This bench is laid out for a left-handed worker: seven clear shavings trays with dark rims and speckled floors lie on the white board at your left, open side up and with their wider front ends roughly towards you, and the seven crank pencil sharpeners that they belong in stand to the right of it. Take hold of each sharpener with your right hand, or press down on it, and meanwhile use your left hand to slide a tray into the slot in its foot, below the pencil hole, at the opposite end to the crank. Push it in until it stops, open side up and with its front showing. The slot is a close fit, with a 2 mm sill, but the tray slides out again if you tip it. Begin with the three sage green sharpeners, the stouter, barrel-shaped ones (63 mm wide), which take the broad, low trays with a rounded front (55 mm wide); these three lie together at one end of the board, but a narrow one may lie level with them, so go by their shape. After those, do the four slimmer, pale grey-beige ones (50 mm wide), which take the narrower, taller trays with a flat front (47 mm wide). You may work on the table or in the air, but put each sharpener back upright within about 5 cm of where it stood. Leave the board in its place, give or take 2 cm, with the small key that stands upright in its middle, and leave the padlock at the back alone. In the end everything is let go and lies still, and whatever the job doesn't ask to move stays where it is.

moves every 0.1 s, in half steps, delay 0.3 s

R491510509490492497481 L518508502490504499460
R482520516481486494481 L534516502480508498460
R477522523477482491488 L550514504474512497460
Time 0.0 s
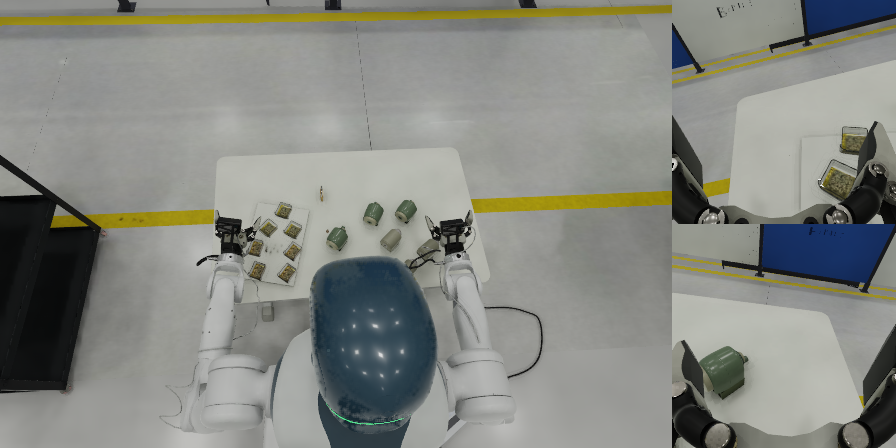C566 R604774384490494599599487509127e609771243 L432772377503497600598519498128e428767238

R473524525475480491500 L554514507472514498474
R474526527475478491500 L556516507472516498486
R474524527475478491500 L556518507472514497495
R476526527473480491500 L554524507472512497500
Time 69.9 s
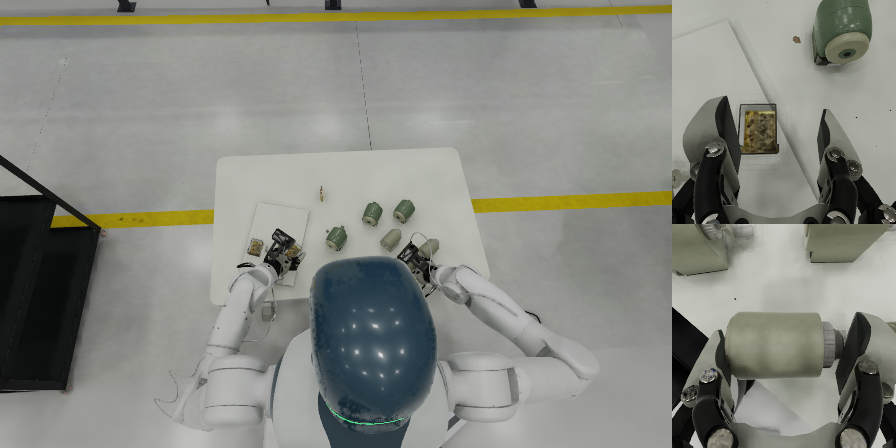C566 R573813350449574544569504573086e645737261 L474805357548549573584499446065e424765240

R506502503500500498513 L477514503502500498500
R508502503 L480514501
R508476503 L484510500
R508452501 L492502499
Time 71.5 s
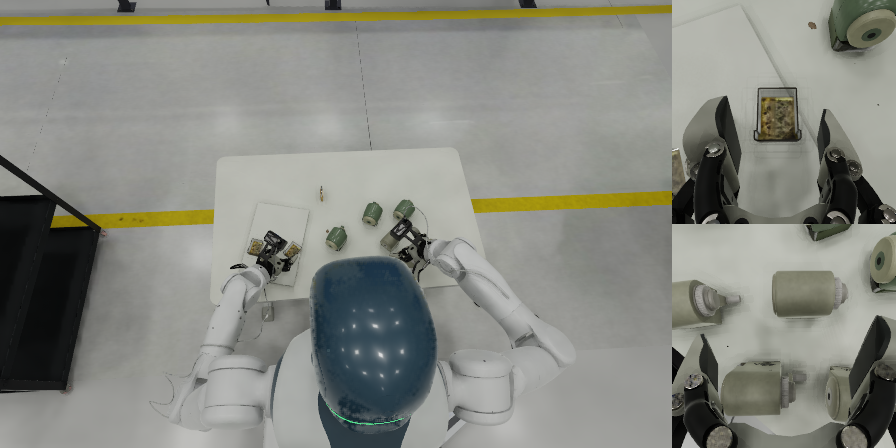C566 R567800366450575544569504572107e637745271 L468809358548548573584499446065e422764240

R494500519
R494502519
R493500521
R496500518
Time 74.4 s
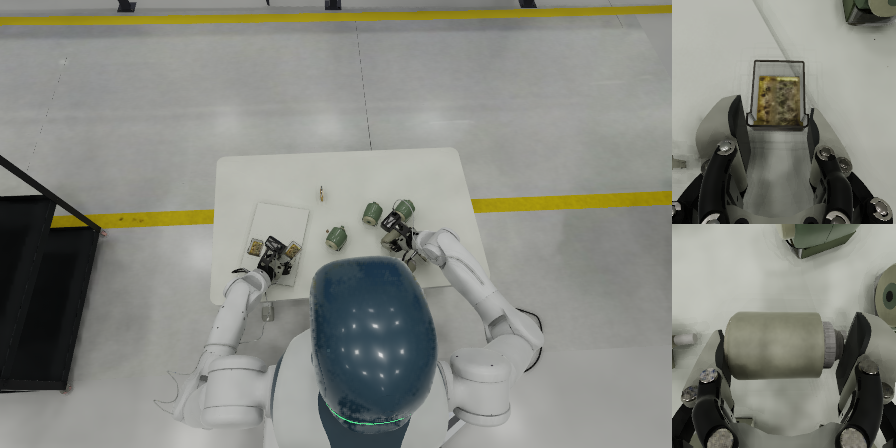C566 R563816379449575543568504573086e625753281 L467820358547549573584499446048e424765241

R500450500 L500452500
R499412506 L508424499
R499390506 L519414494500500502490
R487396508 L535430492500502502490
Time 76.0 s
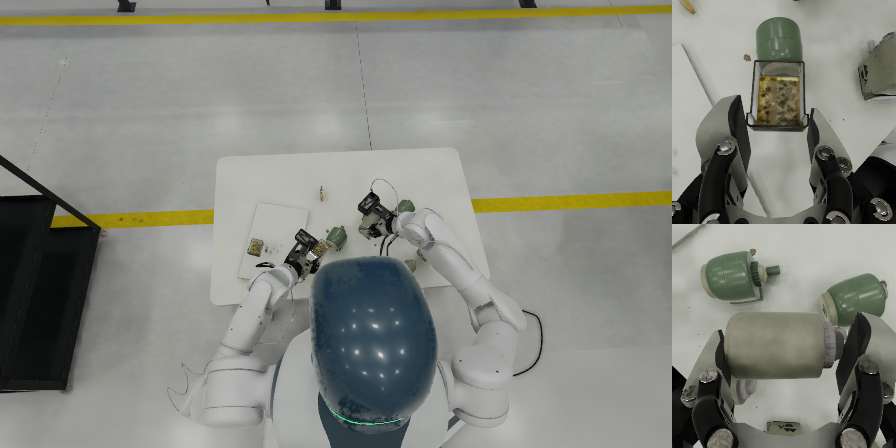C566 R540790380445574538565510575086e616753292 L493796351550554567581499441048e429767243

R471498502 L524490503
R477498503 L519492508
R477498503 L517496512
R478498501500498502490 L517500512
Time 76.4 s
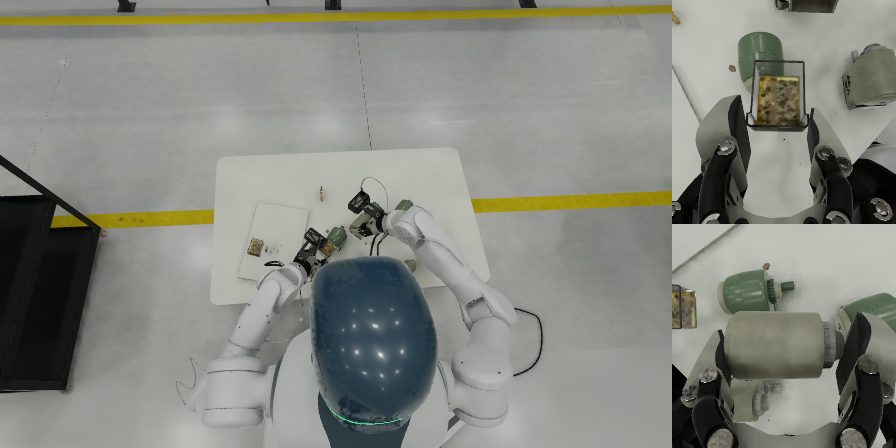C566 R532790381444575536564512575086e611754295 L500794351551555566580498440048e432769245

R482498502 L515500510
R484498502 L513500510
R482496502 L513500510
R482496502500498502490 L511502509
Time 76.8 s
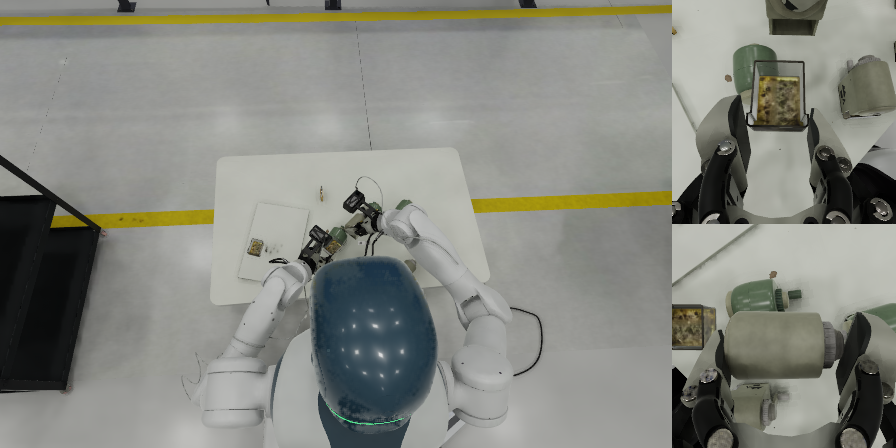C566 R529790381443574535564513576086e608754297 L503793353551555566580498440048e434770248

R486496502 L509502507
R492498503 L505502505
R496498501
R496498501
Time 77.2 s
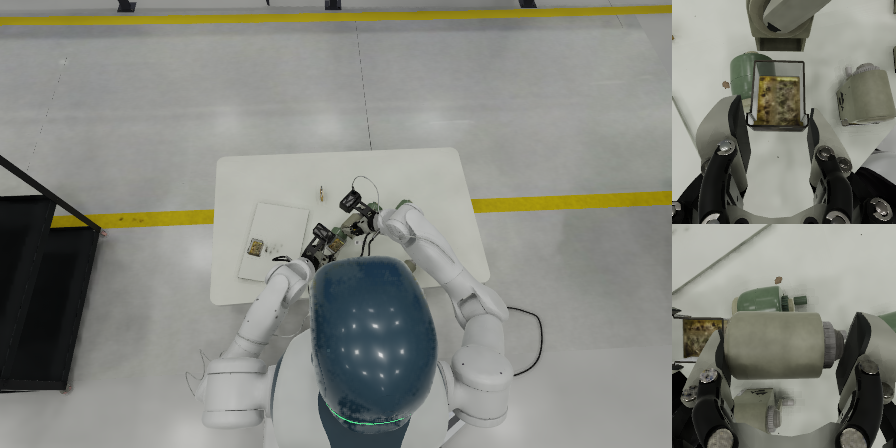C566 R526790381442574534563514576086e606754298 L505793354551555566580498440048e436771250

R496496501
R498496502
hold
hold
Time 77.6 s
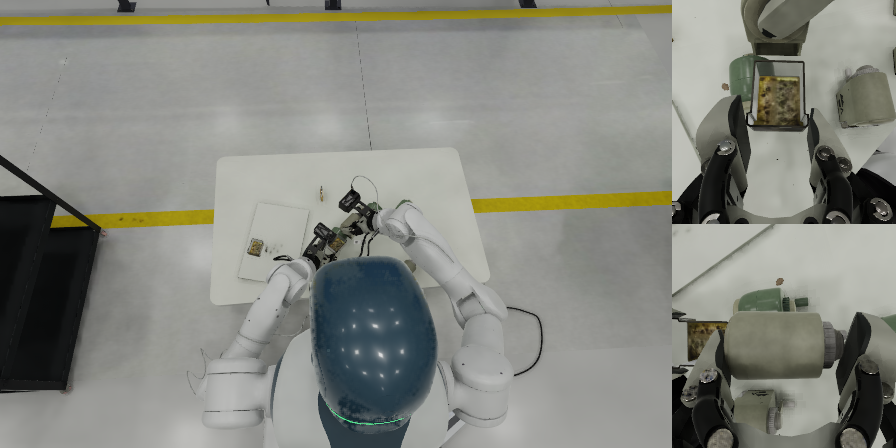C566 R525790381442574534563514576086e606754298 L506793355551555566580498440048e436771250

hold
L503500506502498500490
L506502513506494501490
L514500516
L518502514500500500490
L514496516
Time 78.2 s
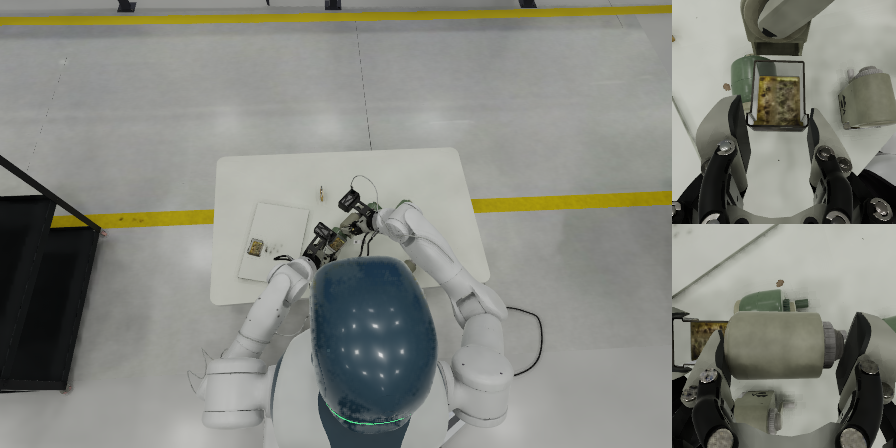C566 R525790381442574534563514576086e606754298 L506793356550554567581499441048e437771251

L508494513
L507496509
L507498509
L507500509
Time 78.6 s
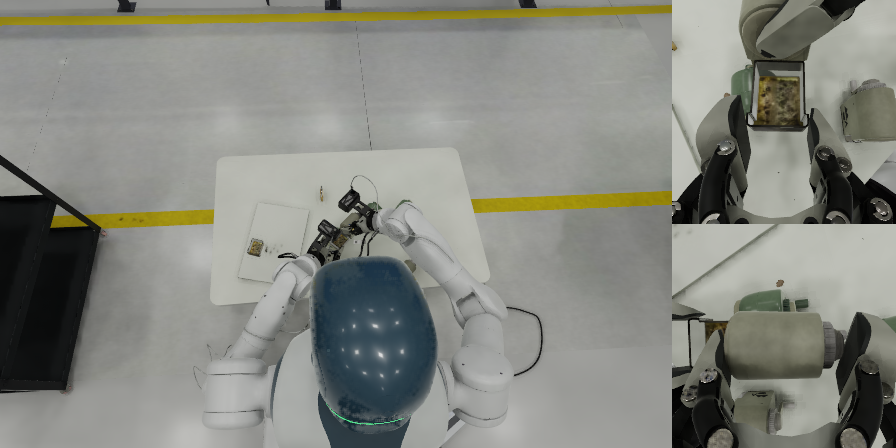C566 R525790381442574534563514576086e606754298 L508793359549554568581500441048e440772253

L507500509
L509502509498500502490
L509502511
L507500507
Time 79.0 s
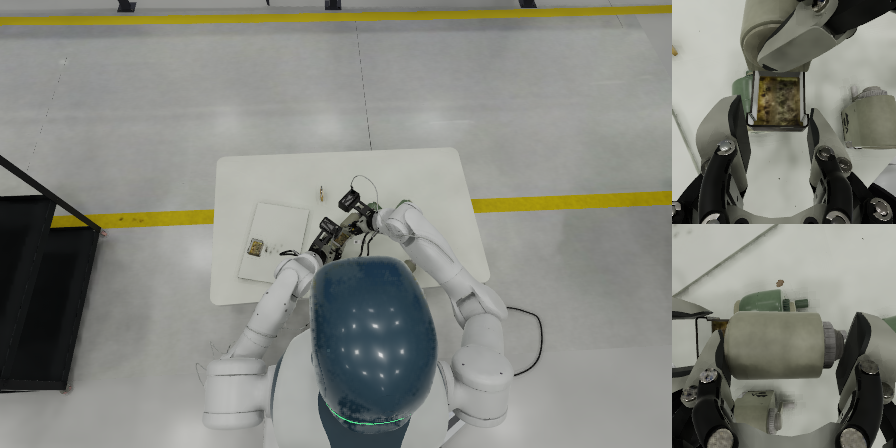C566 R525790381442574534563514576086e606754298 L510793360549554568581500441048e441772255

hold
hold
hold
L504500502
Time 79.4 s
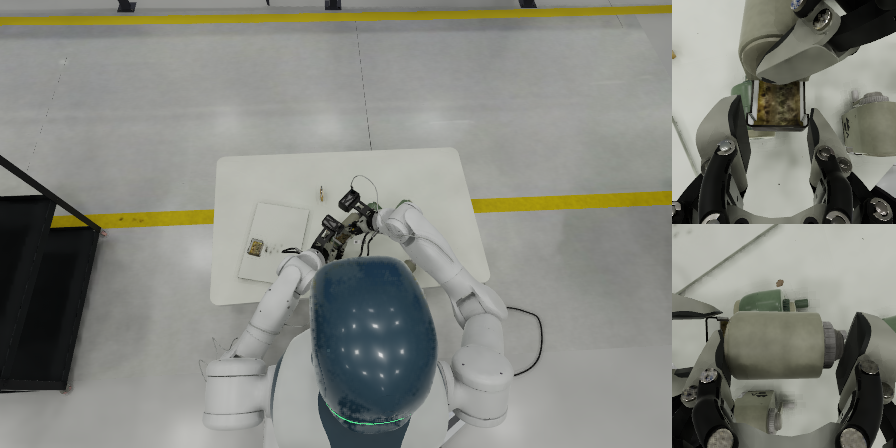C566 R525790381442574534563514576086e606754298 L511793362549555568581500442048e442772257

L507500507
L509502511
L509502511
L507500507500500500514
L505500505500500500513
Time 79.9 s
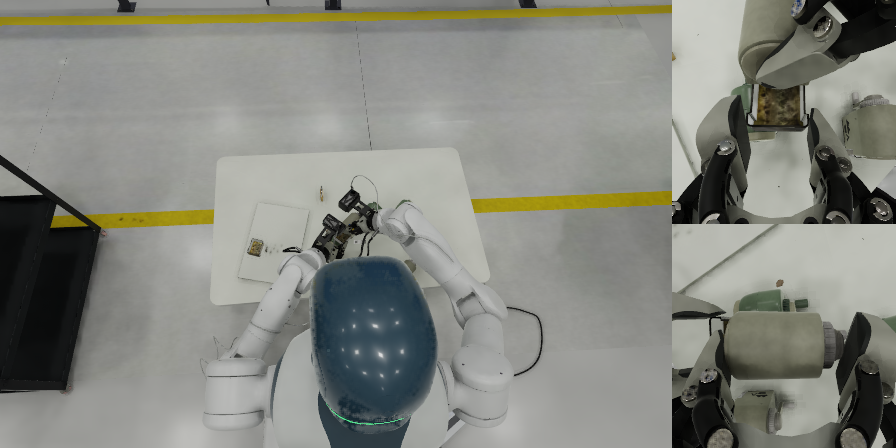C566 R525790381442574534563514576086e606754298 L512794363549555568581500442048e443772258

L493502491502504498511
L481504477504508497500
L463508489
L457508507
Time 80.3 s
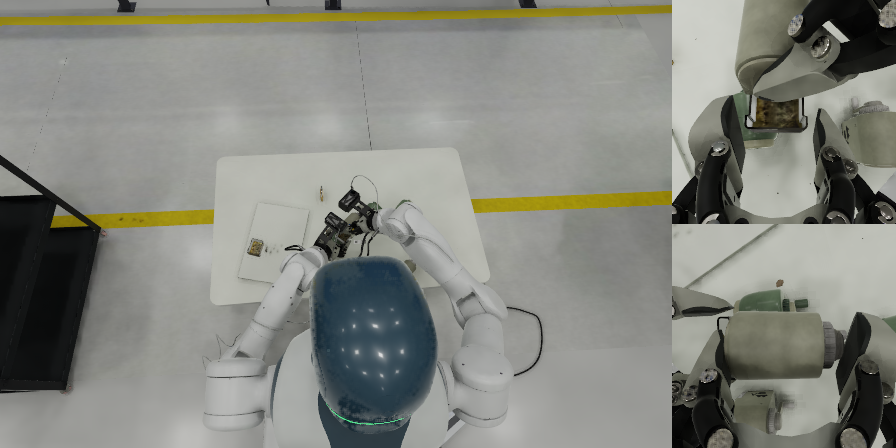C566 R525790381442574534563514576086e606754298 L513794364550555568581500441058e444772259

L463508522
L472510527
L496506536
L515502540
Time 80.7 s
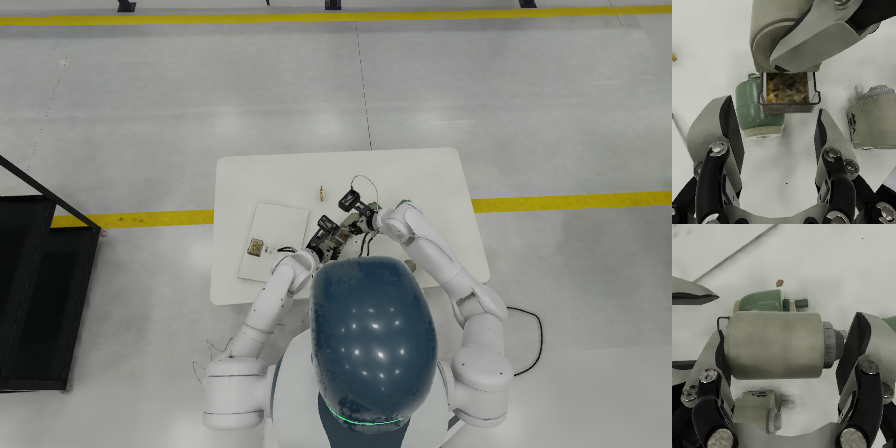C566 R525790381442574534563514576086e606754298 L508795363552553567579500438059e439771257

L524500531
L521500523
L510500513
R497500496 L505498509
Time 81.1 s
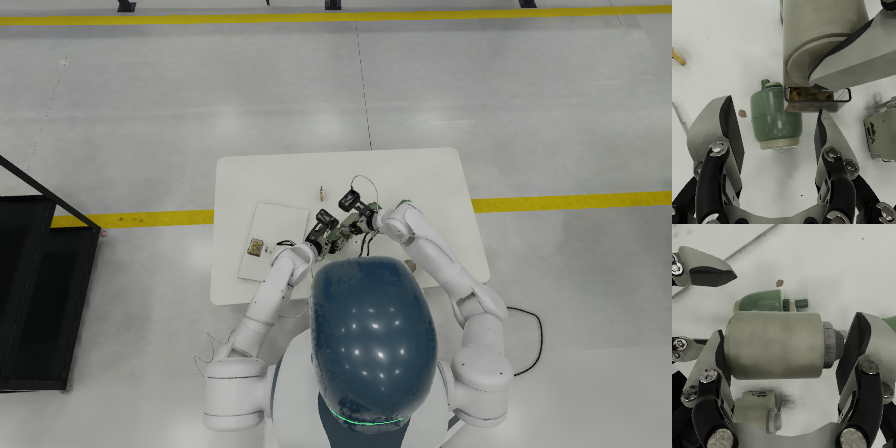C566 R525790381442574534563514576086e606754298 L507797369552553567579500439059e441771262

R493500493 L494496497
R491500493 L488496486
R513500492500500500490 L477494473
R543502495502502496490 L470496464
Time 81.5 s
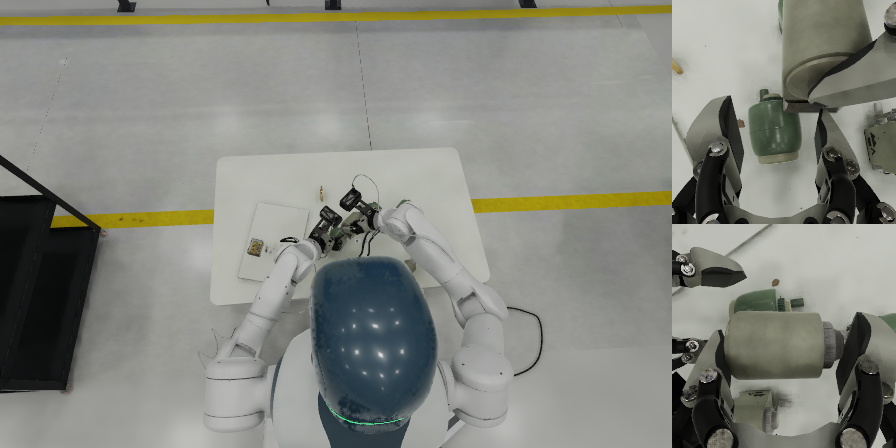C566 R526790382443574535564514576086e606754298 L509797371552553567579500439060e442771264

R568504501503504494490 L453500476502494500500
R575504499502504496490 L439504486502490500500
R577504500504506497490 L432506494502486500500
R577504500505506495490 L430504495500486498500
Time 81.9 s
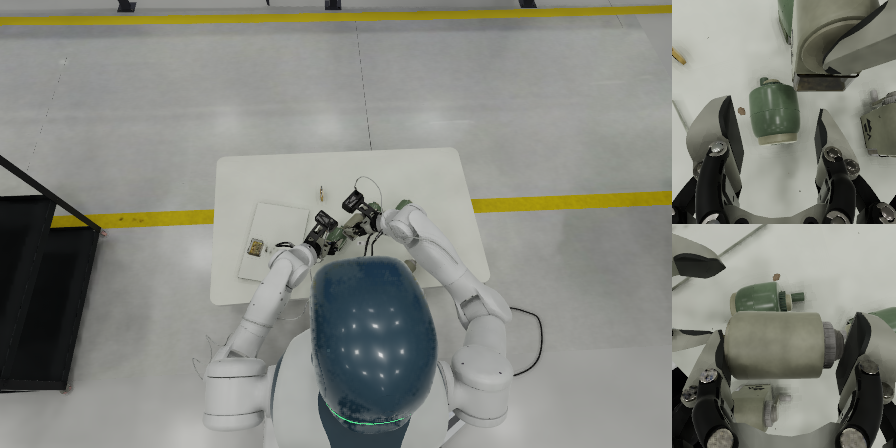C566 R529789380443574535563513576086e609754296 L505796367552553567579500439060e439771259

R577502498505504495490 L430506493500486498500
R577502498505504495490 L428504495502486498500
R577506500503506494490 L432506494502486500500
R575510497503506494490 L430506493500486500500
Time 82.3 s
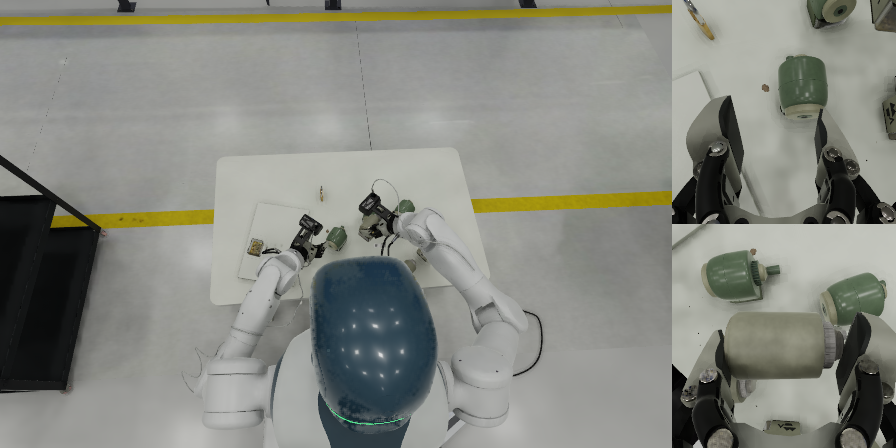C566 R543789380445574538565509575086e618752291 L493797365546552572584500446060e434770252

R567528498504504497490 L432504494500486498500
R557546499 L430504493502486498500
R538564499499504496490 L430506493502488500500
R526570501499504496490 L430510493500488500500
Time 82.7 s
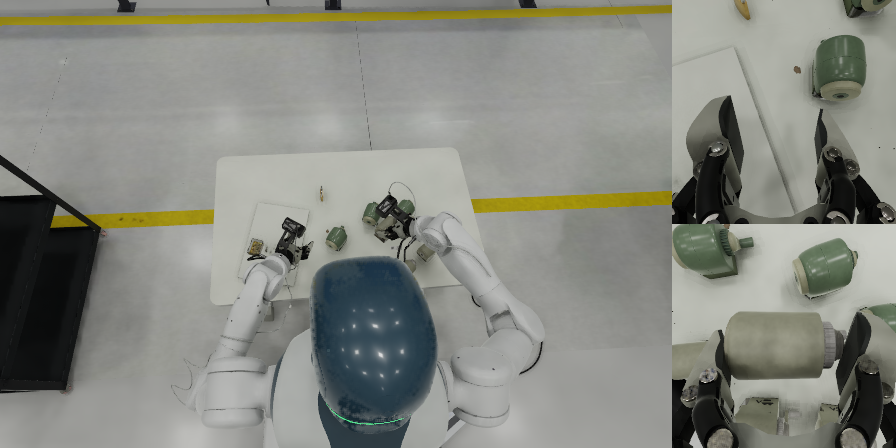C566 R556790379447574542567506574086e626750285 L480798364539551576589500454060e430768246

R510572497 L432510494502488500500
R508574497 L432514494502488500500
R506570499e481524490 L430520493500488500500
R506568499e479524491 L430520493500490500500
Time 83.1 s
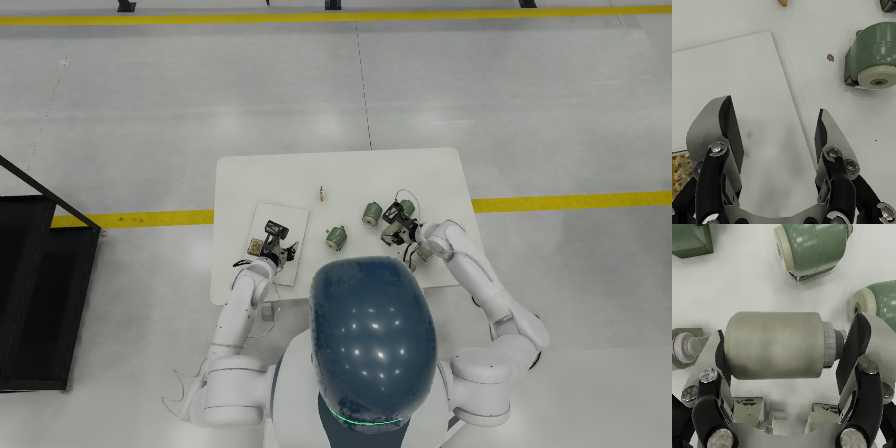C566 R562801379449574543568504573086e627751281 L467799363533550580593499462060e427766241

R504544499 L433522492500490500500
R506524499 L432524494500490500500
R506508503500500498522 L434524494500492500500
R506506503500500498522 L432524494500492500500
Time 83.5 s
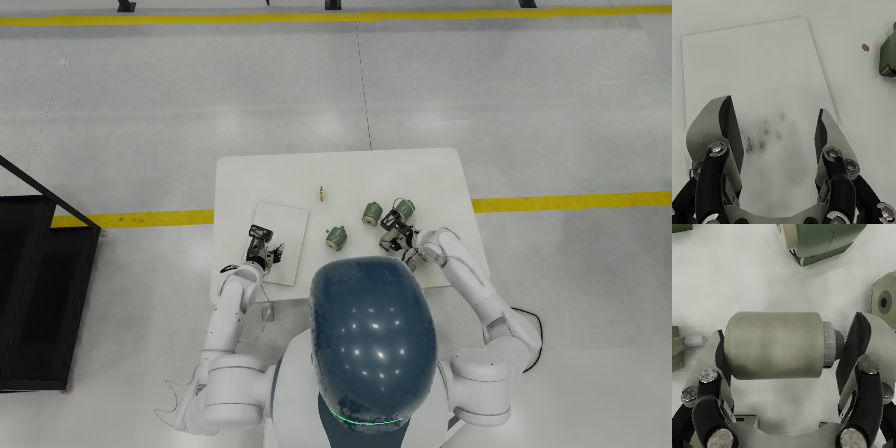C566 R562814379449574543568504573086e624755280 L455802362527549583595499469060e425765237

R506502503500502498519 L433524492500492500500
R508502501 L435524492500492500500
R508480501 L458514495498494500500
R508460501 L482504498
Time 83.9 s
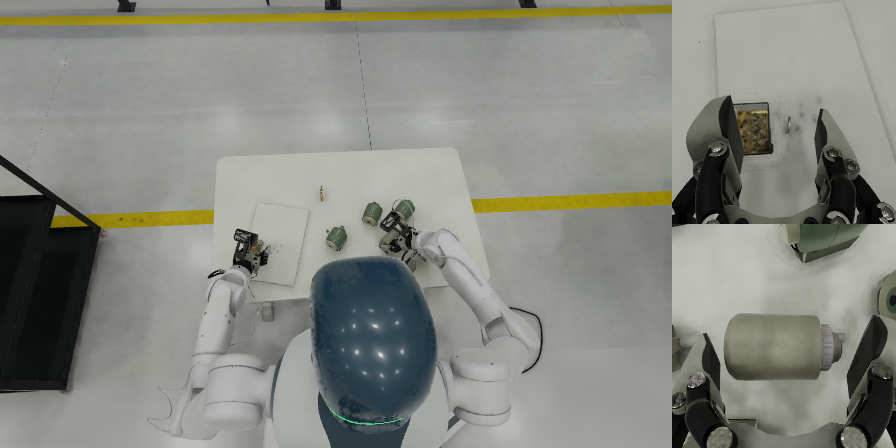C566 R562815379449574543568505573105e624756280 L443807361523548585597499474060e423763234

R514436502 L496498500
R522428501 L496496501
R524450503 L496496501
R538472499502506498500 L496496501
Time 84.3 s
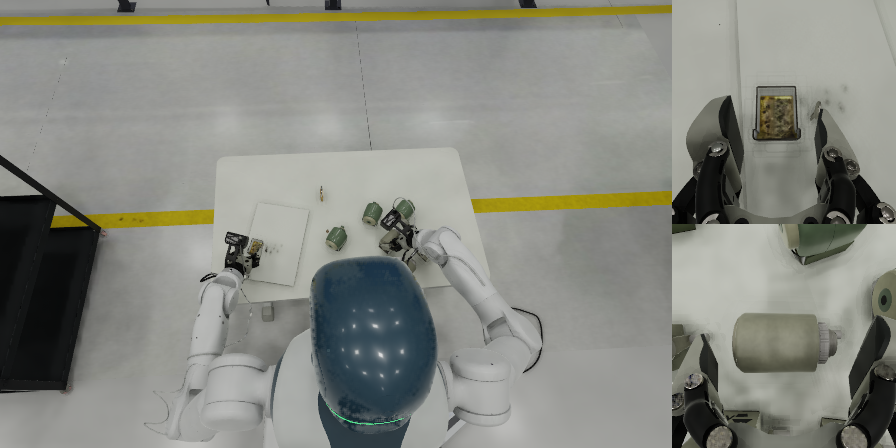C566 R562810378449575542568505573107e625754280 L437810360521549585597498477060e422762233

R554484489500508498500
R568490484500510498500
R568498484500508498500
R571502483500508498500
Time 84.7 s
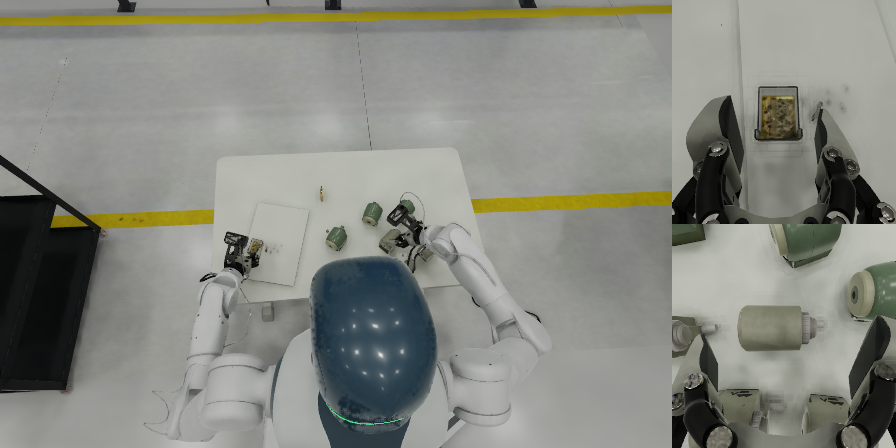C566 R567801377450574544569505572107e630751278 L436809360520549585597498478060e422762234

R569502482500508498500
R544502489498506498500
R540502489498506498500
R542500489
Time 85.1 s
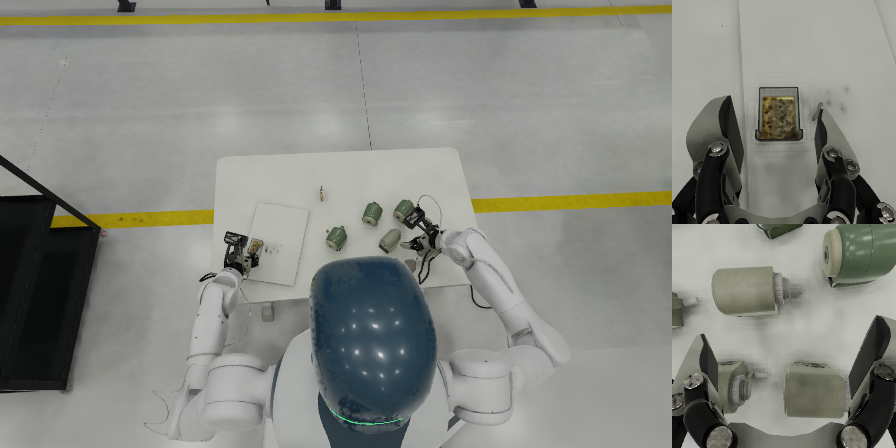C566 R580800374452574547573504568107e636746272 L436809360520549585597499478060e422762234

R546502490500506498500
R529502494
R523502495
R523500497
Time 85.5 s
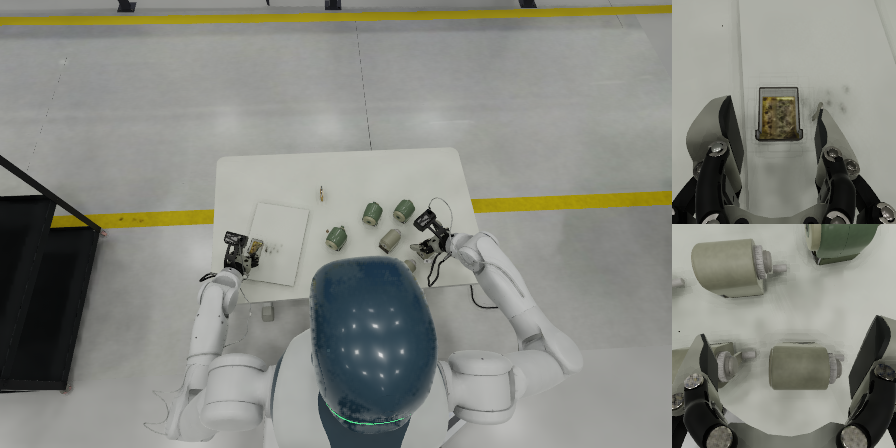C566 R587799372454574548575504566107e640742268 L436809360520549585597499478060e422762234

R525500495500504498500
R525502495
R521502497
R519502496
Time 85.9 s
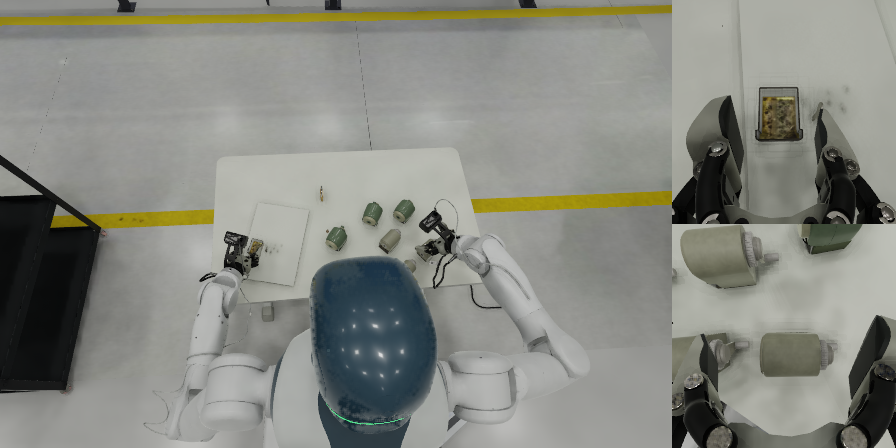C566 R591799371454574549576504565107e642740266 L436809360520549585597499478060e422762234

R521500497500504500500
R516500498
R510502499
R506502501
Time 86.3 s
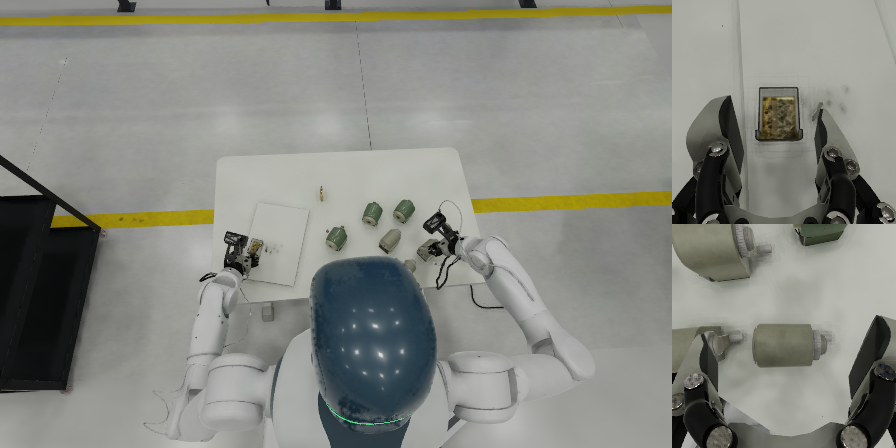C566 R594799370455574549577504564107e643738264 L436809360520549585597499478060e422762234

R506500501
R506500501
R506500501
hold
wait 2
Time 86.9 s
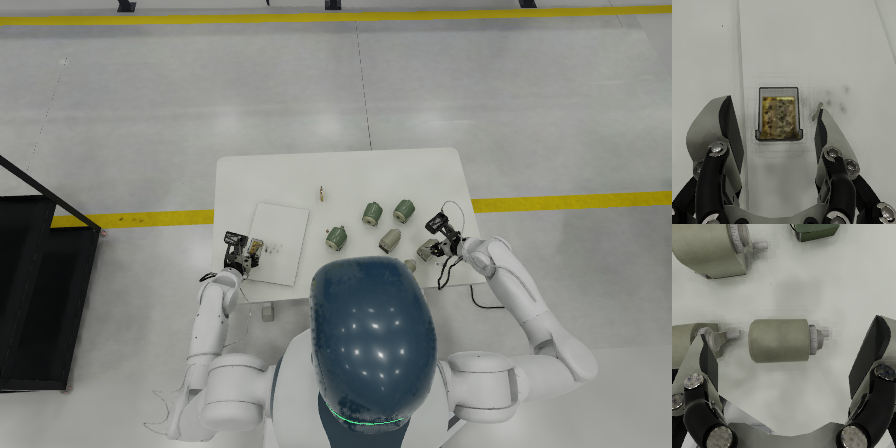C566 R595799369455574550577504563107e644737263 L436809360520549585597499478060e422762234

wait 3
R500522500500498500500 L500514498
R500544500500496498500 L500528498
R497564496 L502546496
R494568497 L504550497
R496558498 L502540496
R495546495 L502530498
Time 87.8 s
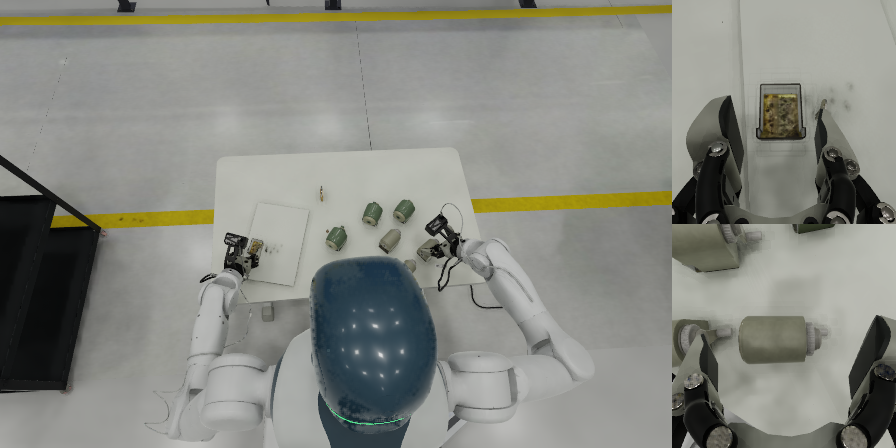C566 R597805370456575550577503564107e643739264 L436812360520548585597499478060e422763234

R496522498498498502460 L504516500502500500469
R494510497498498502460 L504508500500500500469
R498500502500500500460 L502504498500500500479
R496500500500500500460 L502504498500500500482
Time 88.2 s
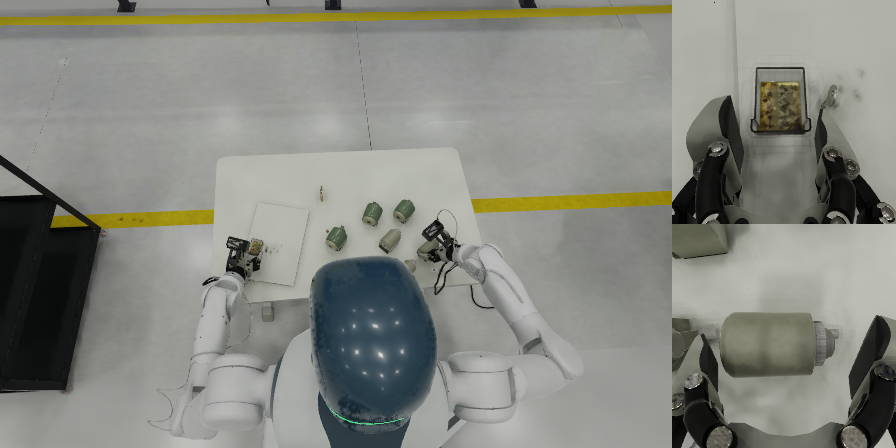C566 R597815369456575549576503564101e640744264 L436818360520548585597499478055e424764235

R496500500500500500460 L502506498500500500482
R496500500500500500460 L502506498498500500482
R496472500 L502478498
R498444500 L502452498
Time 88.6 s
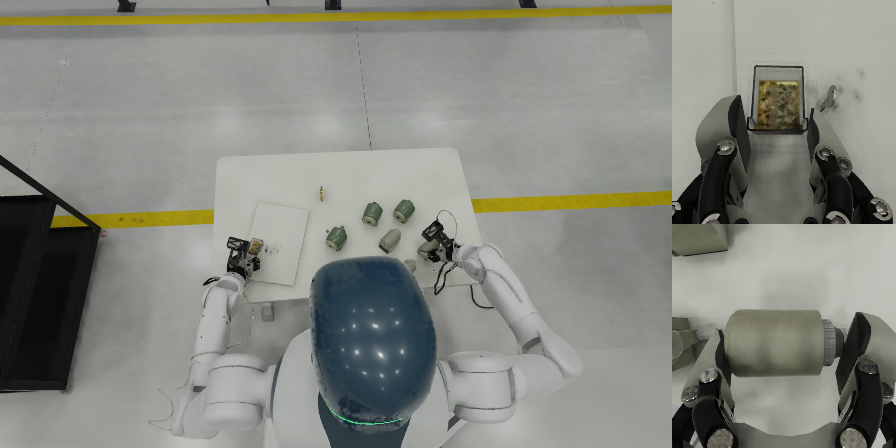C566 R597815370455575549576504564086e640744264 L436819360520548586597499478048e424764235

R501406504 L512422498
R501386504 L525414495502504500490
R485396508504496500490 L545436492502508500490
R468418510 L552462490502510502490
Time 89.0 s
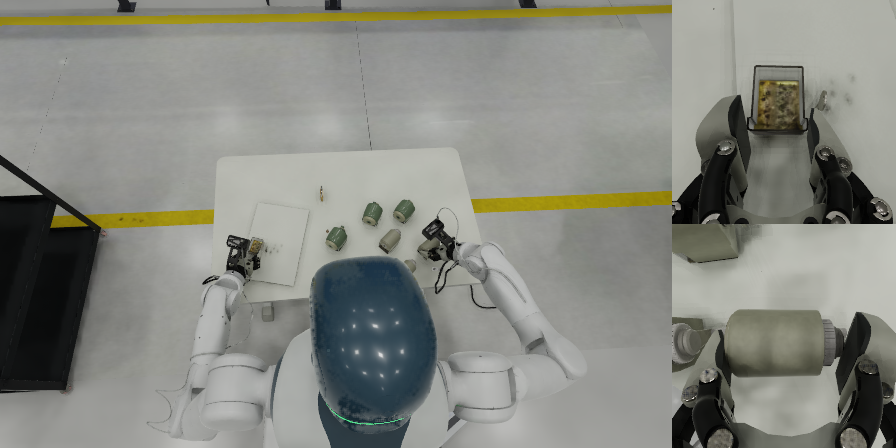C566 R596809369455575548576505564086e642741264 L437813359520549585598498478048e423763234

R471452506 L542484489500508500490
R456470511500496502490 L548488488498508500490
R438484510498494502490 L560488487498508500490
R422488514500492504490 L576484485500512500490
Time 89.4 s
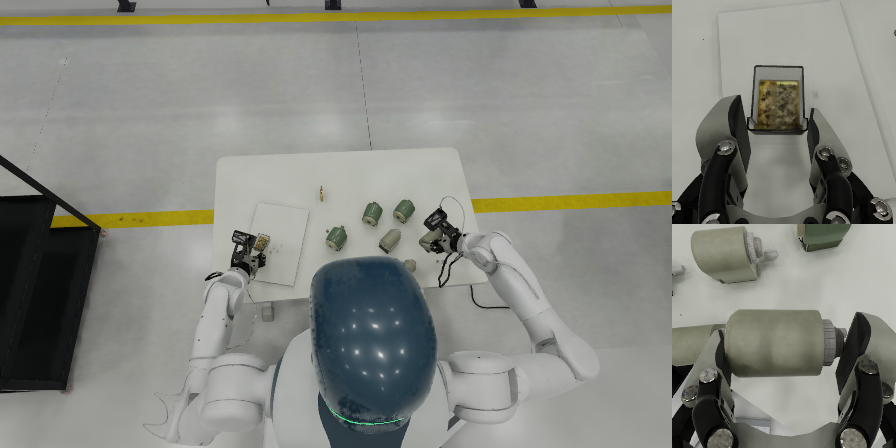C566 R592792369454575548576504565086e644736265 L445803358524549584596499473048e422762232

R422492512500492504490 L574484485498512500490
R422494512500492504490 L574484485498512500490
R424494513500492504490 L574480487500512500490
R424496513500492504490 L574482485500512500490
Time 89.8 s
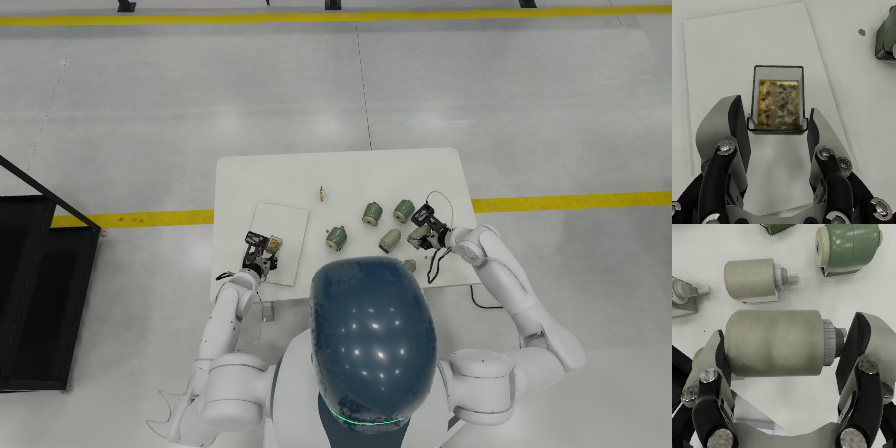C566 R580789371452576544573506568086e640741271 L456801355529551581595499467048e423763231

R424496513498494504490e453534536 L572482487500510500490
R422496510498494504490e451532536 L574482487500510500490
R420496512500492504490 L574480487500512500490
R424498511500492504490 L574480485500512500490
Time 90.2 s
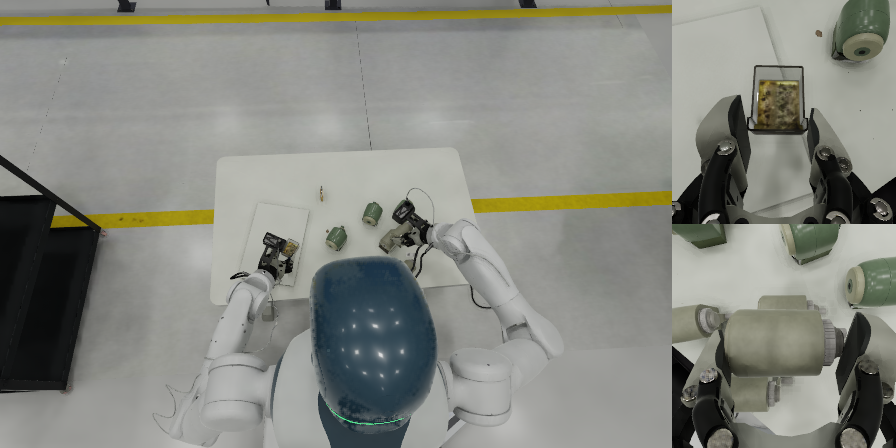C566 R566790373449575541569508572086e632748278 L470799352534552578592499460048e425764232

R424496511498494504490 L572480487500512500490
R424496511498494502490 L574482487500512500490
R424496513500492502490 L572482487500510500490
R453496508 L547486492500506498490
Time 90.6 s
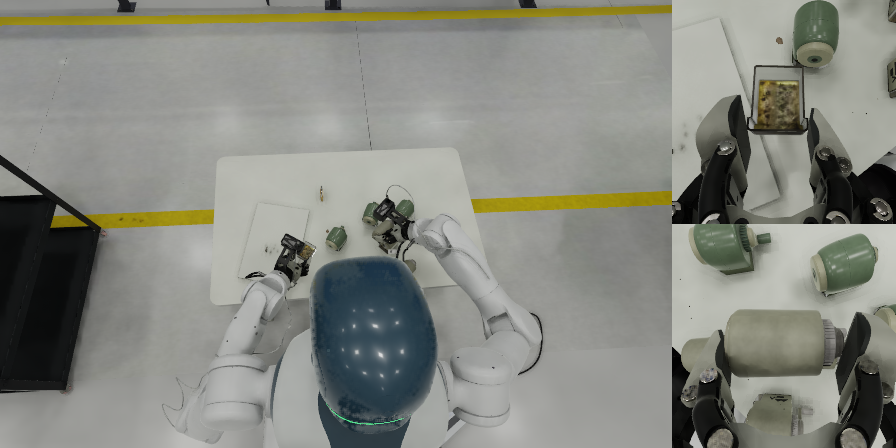C566 R550790375445575537565510575086e623753285 L484796349540554574589499453048e428766234

R461498505498496502490 L540486499500506498490
R459498507 L542490503500506500490
R453498506500496502490 L546490502500506500490
R471496504 L528494502
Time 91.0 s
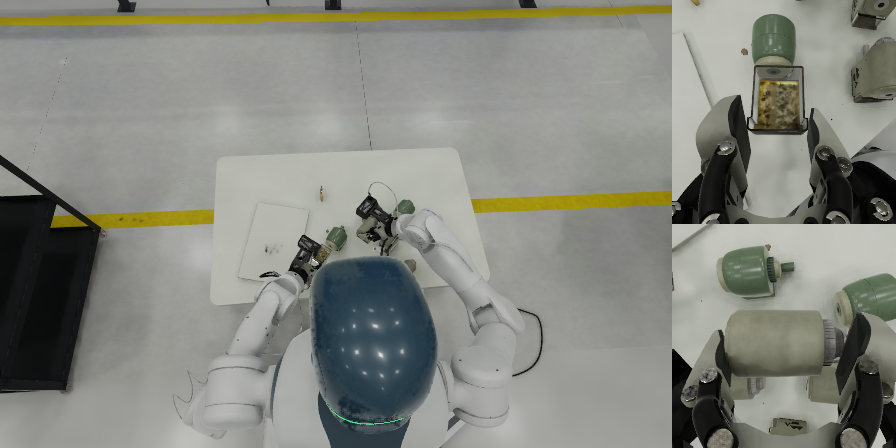C566 R538790377443575534562512578086e615754291 L495794346544555571586498448048e432768237

R477498505500498502490 L519496510
R477498505 L516500514
R475498505500498502490 L518498514
R481498504 L515498512500502500490
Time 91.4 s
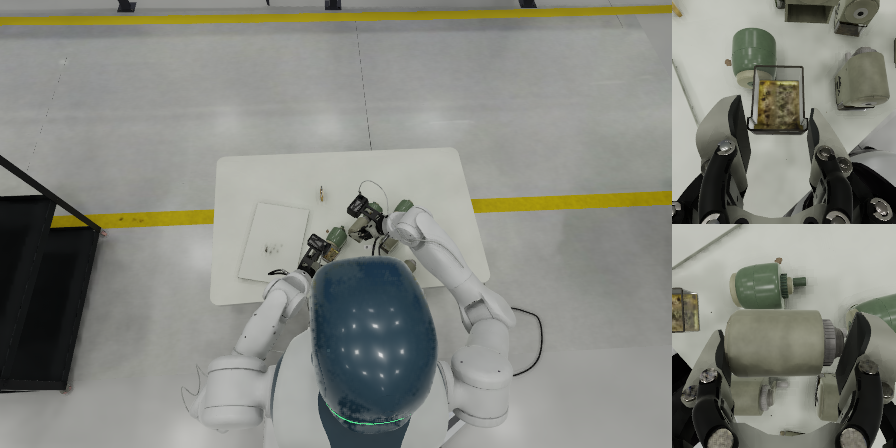C566 R531790378442575532560513579086e610755294 L502793347546555570584498446048e434770241

R483496504 L513498512
R483498504500498500490 L513498512
R483498504 L513500512
R485498504 L511500511
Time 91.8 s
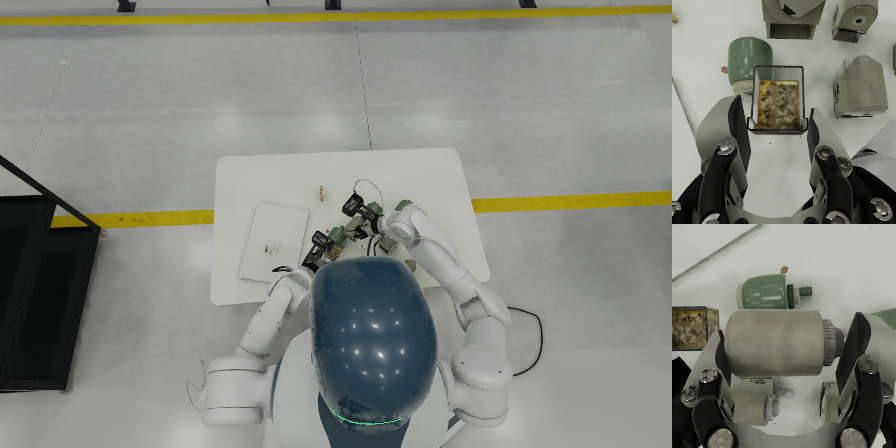C566 R527790378441574531559514580086e608755296 L504793349546555569584498445048e437771244

R492498503 L507498507
L504498502
hold
hold
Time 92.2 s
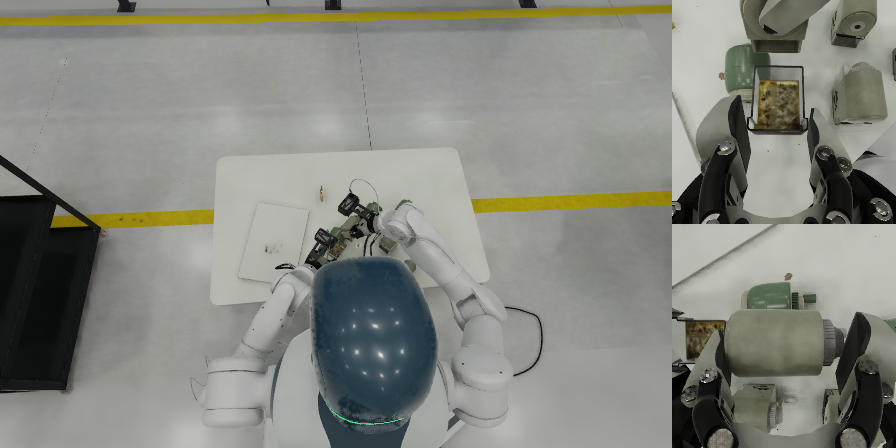C566 R524790379441574530558514580086e606755297 L507793351546555569584498445048e438771246

L503498508504500499490
L506498517506498499490
L511500522
L515498522
L510496515
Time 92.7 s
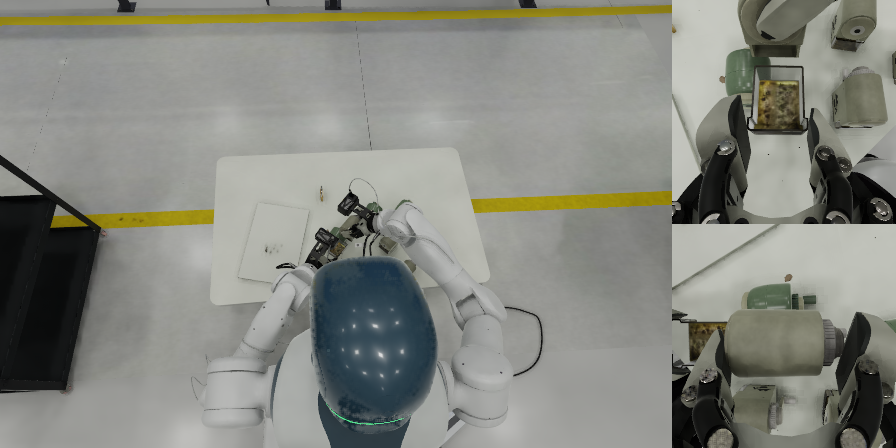C566 R524790379441574530558514580086e605755297 L507793352546554570584499446048e439772246

L507496511
L507496511
L509496511
L507496511
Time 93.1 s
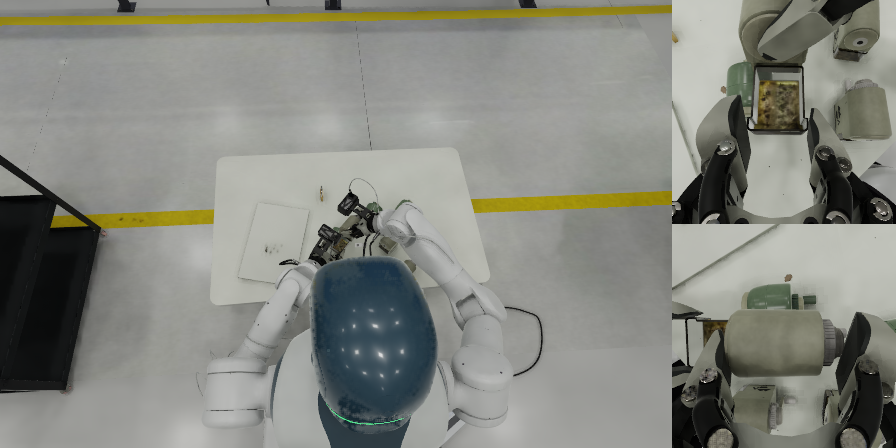C566 R524790379441574531558514580086e605755297 L509793355546553571584499446048e441772249

L507500511
L507500511
L509500511498500500490
L509500511
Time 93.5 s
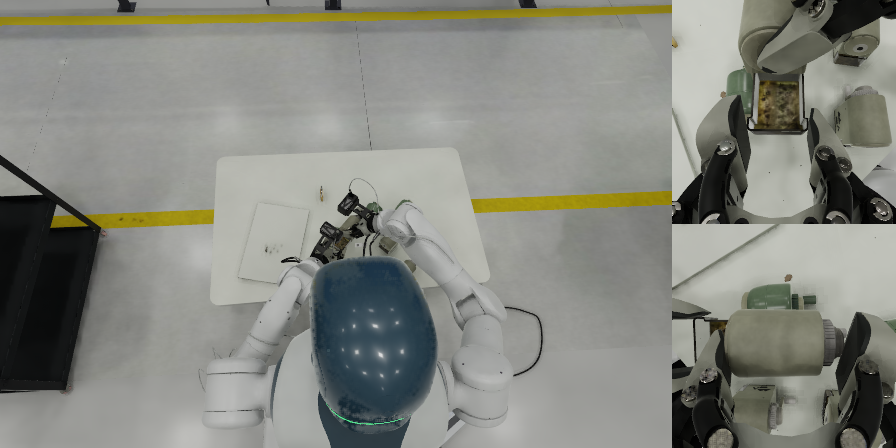C566 R524790379441575531558514580086e605755297 L510793357546553571584499446048e442772251

L507500507
L504500502
hold
hold
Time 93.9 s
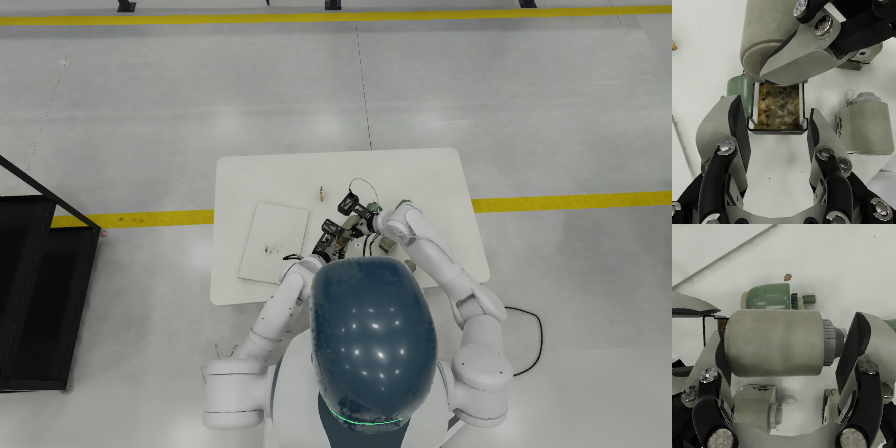C566 R524790379441575531558514580086e605755297 L512793359546554571584499446048e444773253

L505500505
L507500509
L509500511
L511500511
L509500509500500502514
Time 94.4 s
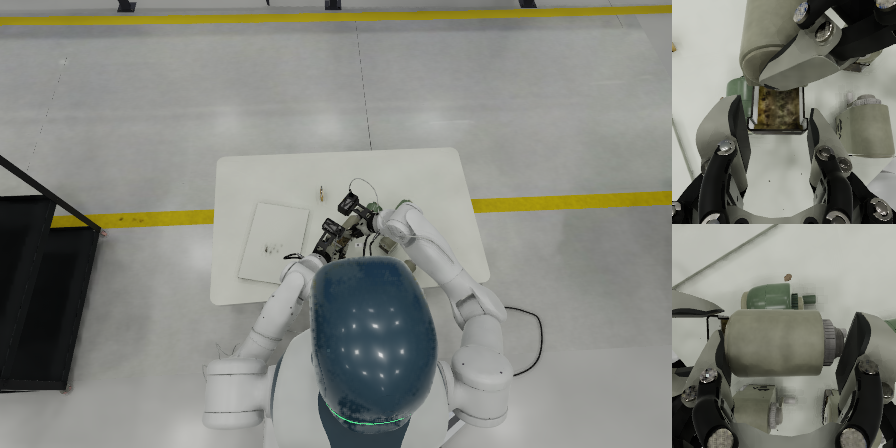C566 R524790379441575531558514580086e605755297 L512793360546554571584499446048e444773254

L505500507500500502513
L493502489502504498511
L479502473504506497500
L462512483
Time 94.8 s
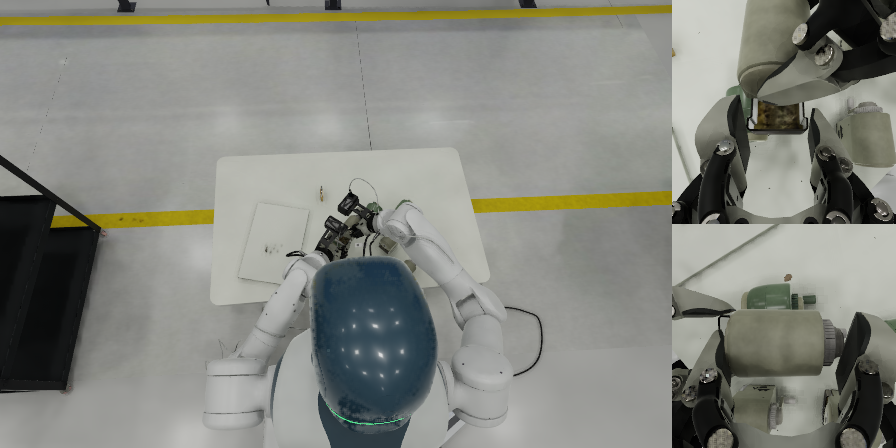C566 R524790379441574531558514580086e605755297 L514793362546554571584499446053e445773256

L456518500
L460516517
L469516524
L494508535
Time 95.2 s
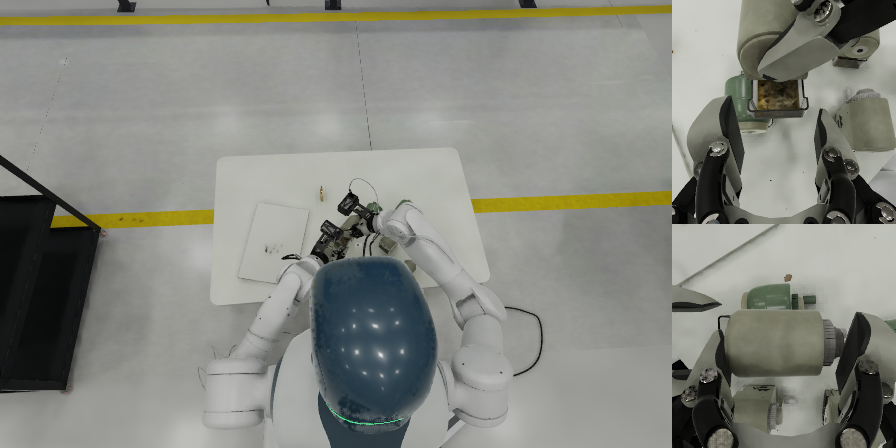C566 R524790379441574531558514580086e605755297 L510794359549552570582499443059e442772253

L513504542
L522498535
L519498525
Re507492505 L508500513
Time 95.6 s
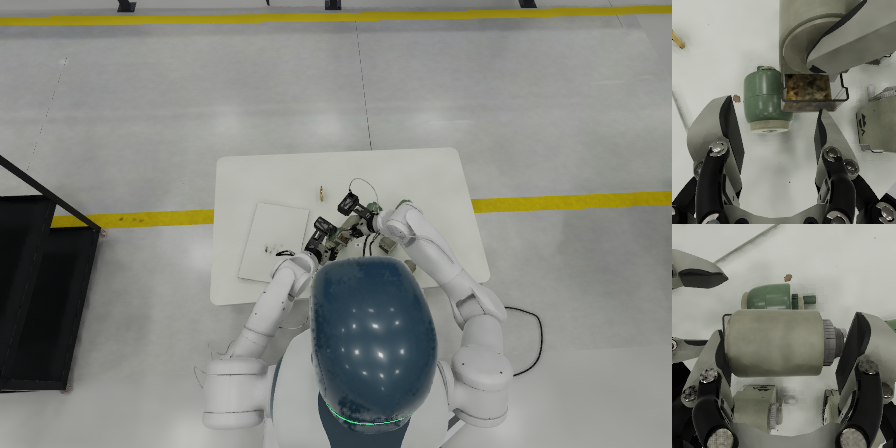C566 R524790379441574531558514580086e606755297 L506797364548553570583499444059e441772255

R497500496e507492505 L505500509
R495500495 L496498498
R493498493 L488496486
R517498492 L477494473
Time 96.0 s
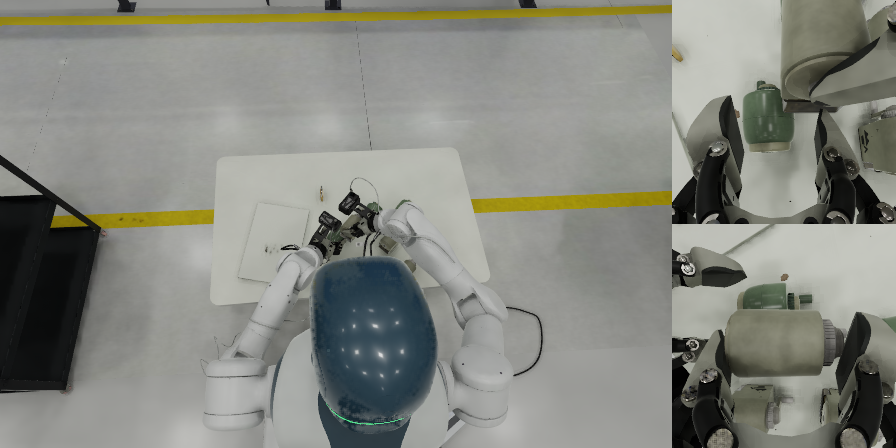C566 R525790380441575531559513579086e606754298 L509797368548553570583499444060e443772259

R545502494500504500490 L472494464
R575504499502510496490 L473496470
R579504496502508496490 L481498477
R581502494502508496490 L484498482
